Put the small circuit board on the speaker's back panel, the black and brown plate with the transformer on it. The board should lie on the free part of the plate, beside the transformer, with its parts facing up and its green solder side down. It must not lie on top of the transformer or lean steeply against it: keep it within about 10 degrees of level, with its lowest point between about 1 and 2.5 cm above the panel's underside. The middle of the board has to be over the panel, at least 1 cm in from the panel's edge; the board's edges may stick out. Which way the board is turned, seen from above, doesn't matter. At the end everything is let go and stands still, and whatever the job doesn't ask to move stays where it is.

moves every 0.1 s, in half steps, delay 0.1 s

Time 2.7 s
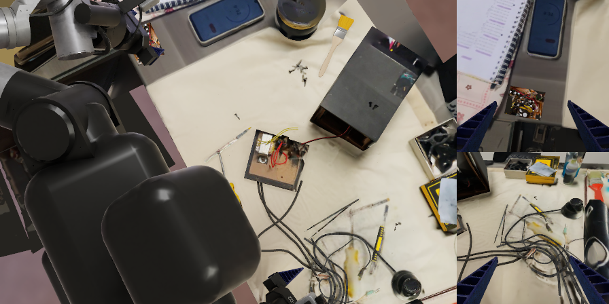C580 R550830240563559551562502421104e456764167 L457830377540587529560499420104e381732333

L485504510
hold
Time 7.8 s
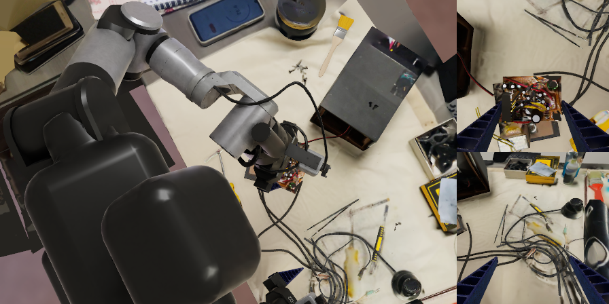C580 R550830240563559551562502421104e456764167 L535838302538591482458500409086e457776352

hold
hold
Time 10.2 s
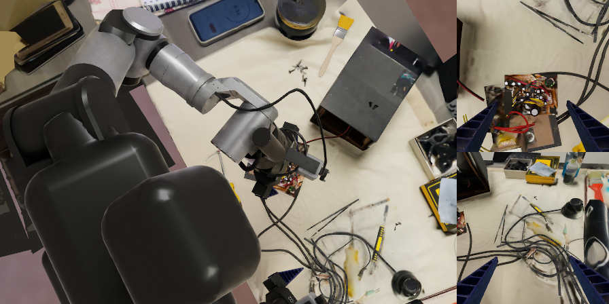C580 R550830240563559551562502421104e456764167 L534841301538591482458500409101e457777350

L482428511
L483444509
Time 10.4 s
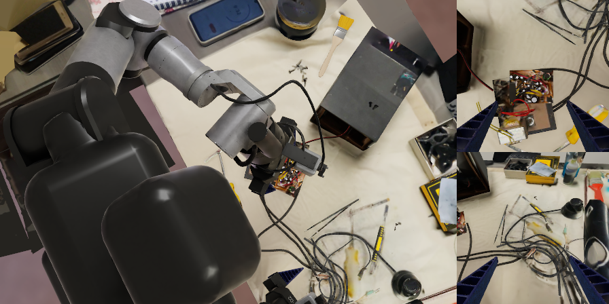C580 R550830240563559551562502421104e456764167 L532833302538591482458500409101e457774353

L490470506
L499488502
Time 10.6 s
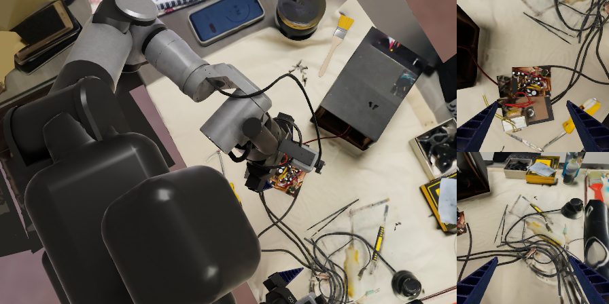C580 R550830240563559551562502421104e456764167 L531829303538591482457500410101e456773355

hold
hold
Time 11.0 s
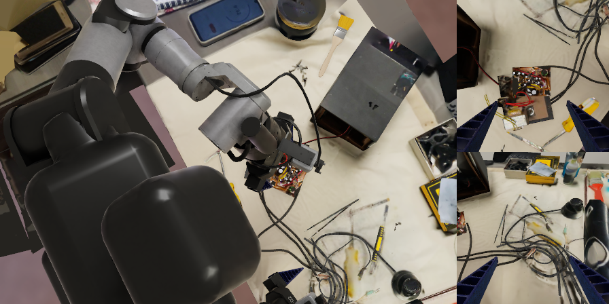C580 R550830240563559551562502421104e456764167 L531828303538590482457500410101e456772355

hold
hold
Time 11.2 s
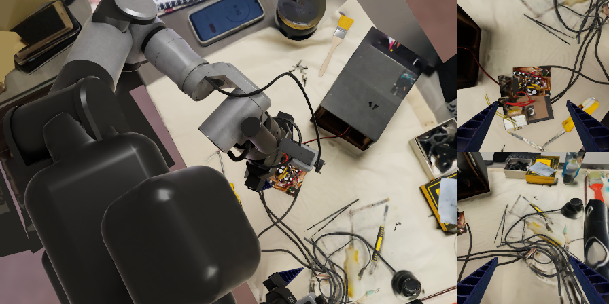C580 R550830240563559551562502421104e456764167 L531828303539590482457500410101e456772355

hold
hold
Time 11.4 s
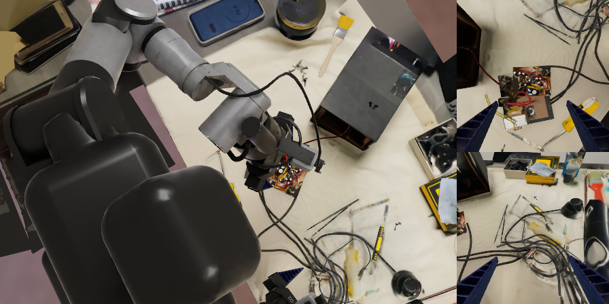C580 R550830240563559551562502421104e456764167 L531828303539590482457500410101e456772355

hold
hold
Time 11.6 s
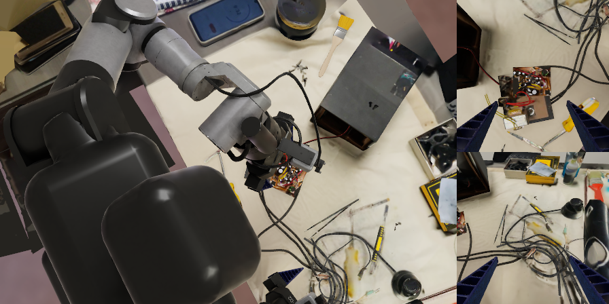C580 R550830240563559551562502421104e456764167 L531828303539590482457500410101e456772355

hold
hold
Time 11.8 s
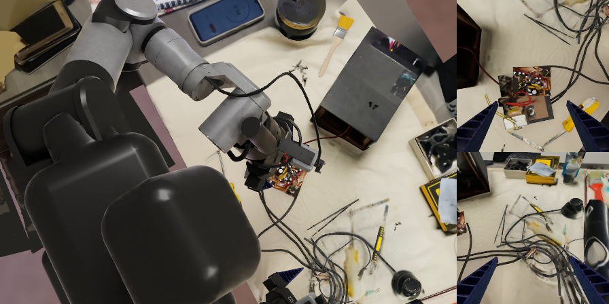C580 R550830240563559551562502421104e456764167 L531828303539590482457500410101e456772355

done
